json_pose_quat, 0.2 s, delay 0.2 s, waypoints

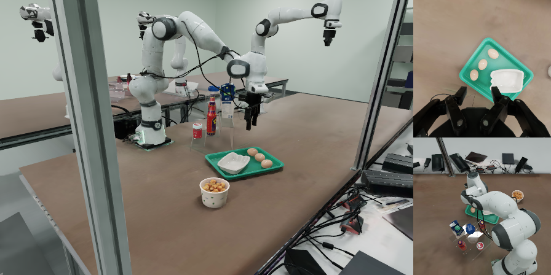R 531 242 175, 1 -2 -100, 27 -96 2, 64. Camera 1285 -834 614, -66 66 -36, 71 71 1
{"arm": {"position": [0.531, 0.242, 0.175], "rotation": [0.012, 0.991, 0.136, 0.002], "gripper": 0.064}}

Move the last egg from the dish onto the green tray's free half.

{"arm": {"position": [0.519, 0.239, 0.175], "rotation": [0.000, 0.989, 0.148, 0.000]}}
